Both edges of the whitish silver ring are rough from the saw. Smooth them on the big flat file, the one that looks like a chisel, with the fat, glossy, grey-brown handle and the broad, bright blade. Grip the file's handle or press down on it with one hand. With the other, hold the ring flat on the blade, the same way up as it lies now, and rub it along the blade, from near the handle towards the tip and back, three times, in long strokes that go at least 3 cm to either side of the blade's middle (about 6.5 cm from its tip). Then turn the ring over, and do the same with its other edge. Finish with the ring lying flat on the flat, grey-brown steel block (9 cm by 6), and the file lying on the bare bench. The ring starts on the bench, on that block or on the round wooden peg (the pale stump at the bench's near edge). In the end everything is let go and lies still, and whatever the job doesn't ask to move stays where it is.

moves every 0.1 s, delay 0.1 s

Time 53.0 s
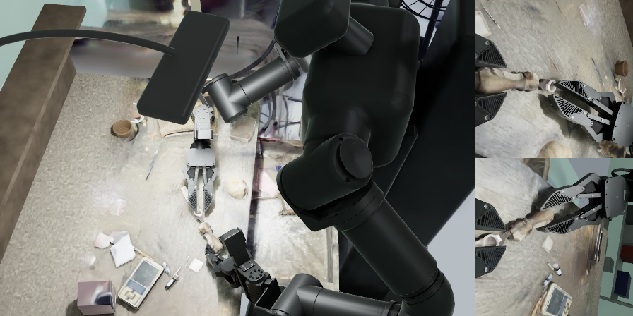C556 R477787403501545411401490494020e550723487 L488789379456558569585500553032e580702307

R490505518
R490505518
R490505518
R490505518
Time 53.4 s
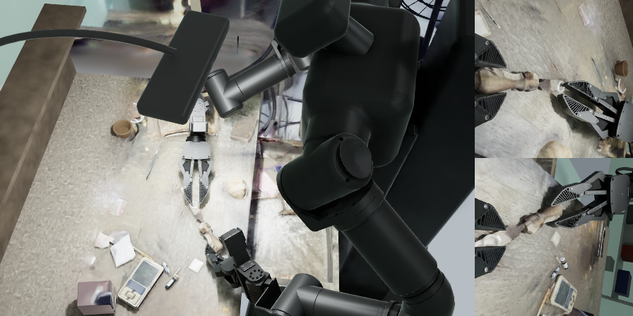C556 R473788409501545411401490494020e546722487 L488789379456557569585500553032e580702307

R490505518
R490505518
R490505518
R491505516
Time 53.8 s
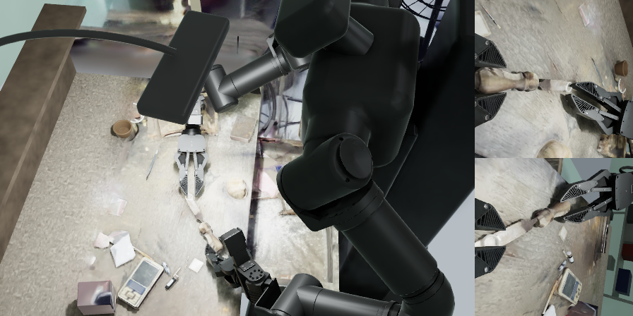C556 R470788415501545411401490494020e543721487 L488789379456557569585500553032e580702307

R492504514
R497503504
R503502496
R508501488
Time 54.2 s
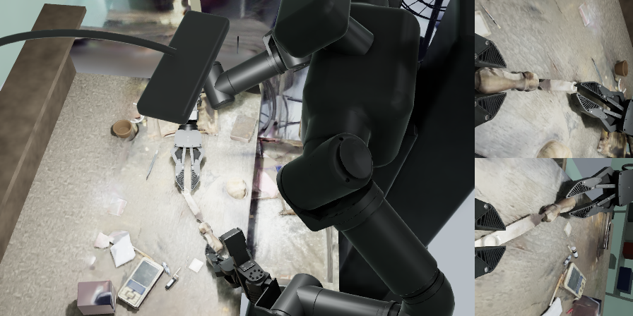C556 R468788418500545411401490495020e542720486 L488789379456557569585500553032e580702307

R512501484
R514501482
R514501483
R514501483
